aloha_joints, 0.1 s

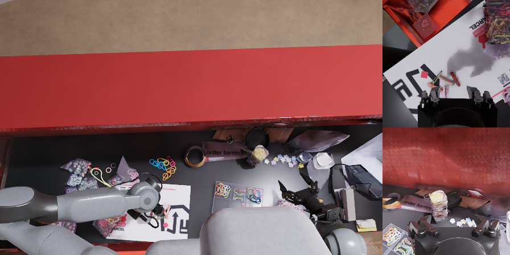R joints 44 -62 -106 138 40 -21 -18, 295 -333 206, 78 21 -59, 26 -97 0, 89. L joints -12 -30 88 -128 66 -46 52, 229 190 56, -2 1 -100, 65 76 -1, 60. Camera 71 50 1271, 38 -2 -92, -4 -100 0
[-0.204, -0.529, 1.534, -2.231, 1.155, -0.803, 0.905, 0.68, 0.774, -1.088, -1.851, 2.412, 0.705, -0.362, -0.306, 1.00]

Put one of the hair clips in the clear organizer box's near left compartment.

[-0.554, -0.545, 1.988, -2.257, 1.825, -0.803, 0.328, 0.66, 0.774, -1.088, -1.851, 2.412, 0.705, -0.362, -0.306, 1.00]
